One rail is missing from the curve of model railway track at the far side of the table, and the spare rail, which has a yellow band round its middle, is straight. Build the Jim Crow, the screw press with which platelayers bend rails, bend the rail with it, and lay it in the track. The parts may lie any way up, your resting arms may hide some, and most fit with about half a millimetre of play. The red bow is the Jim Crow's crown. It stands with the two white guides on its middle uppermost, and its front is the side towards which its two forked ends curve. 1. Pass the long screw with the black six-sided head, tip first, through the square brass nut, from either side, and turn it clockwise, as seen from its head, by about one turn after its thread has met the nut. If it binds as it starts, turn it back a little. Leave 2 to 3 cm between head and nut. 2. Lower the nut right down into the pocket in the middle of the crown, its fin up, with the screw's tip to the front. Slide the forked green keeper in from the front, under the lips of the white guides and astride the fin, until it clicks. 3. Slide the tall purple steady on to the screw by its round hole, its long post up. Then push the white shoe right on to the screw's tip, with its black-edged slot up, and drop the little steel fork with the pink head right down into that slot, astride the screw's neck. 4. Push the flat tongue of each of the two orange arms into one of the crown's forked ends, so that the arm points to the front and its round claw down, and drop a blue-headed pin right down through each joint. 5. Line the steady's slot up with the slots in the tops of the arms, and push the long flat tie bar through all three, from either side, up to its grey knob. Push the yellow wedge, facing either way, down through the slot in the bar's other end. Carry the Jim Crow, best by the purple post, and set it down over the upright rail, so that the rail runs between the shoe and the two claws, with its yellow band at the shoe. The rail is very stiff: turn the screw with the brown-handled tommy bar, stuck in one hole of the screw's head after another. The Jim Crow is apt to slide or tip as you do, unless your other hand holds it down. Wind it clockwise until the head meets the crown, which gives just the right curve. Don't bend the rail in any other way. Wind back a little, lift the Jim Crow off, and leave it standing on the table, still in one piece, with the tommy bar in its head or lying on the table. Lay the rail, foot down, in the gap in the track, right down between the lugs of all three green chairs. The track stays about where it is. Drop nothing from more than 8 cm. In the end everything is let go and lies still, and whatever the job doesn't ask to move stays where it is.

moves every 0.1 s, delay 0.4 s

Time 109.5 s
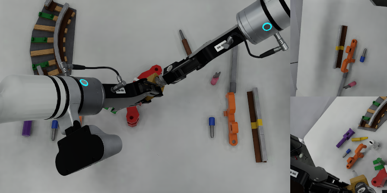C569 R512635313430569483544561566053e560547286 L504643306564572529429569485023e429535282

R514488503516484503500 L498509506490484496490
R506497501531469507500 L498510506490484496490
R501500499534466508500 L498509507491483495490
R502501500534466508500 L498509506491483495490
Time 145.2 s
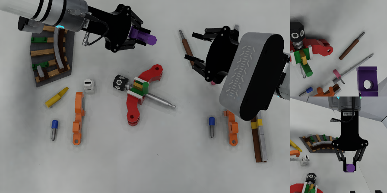C569 R520626322447561558531450581032e595532269 L501646338576564509534449579018e436562288

L503500499
hold
Le501505500
Le501505500
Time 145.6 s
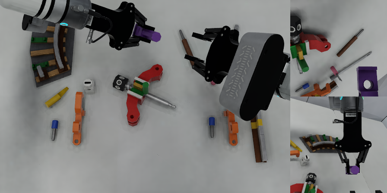C569 R520626322447561558531450581032e595532269 L503644339578562509531450581018e437563288

Le501505500
Le501505500
R488506507 Le500505499
R477512515500499501500 Le500505499
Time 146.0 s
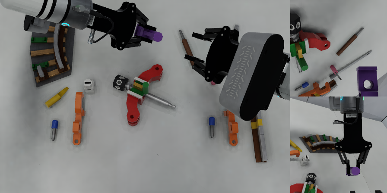C569 R520626322447561558531450581032e594532270 L504644339578562508531450581018e437564288

R479510512 Le501505500
R482511510 Le501505500
R481512512 Le501505500
R482510511 Le501505500
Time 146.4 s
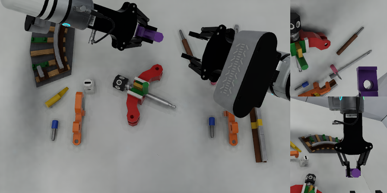C569 R517628324447561559531450581032e592533272 L504644339578562508531450581018e437564288

R486510508 Le501505500
R489509508 Le501505500
R491508506 Le501505500
R493506505 Le502505500
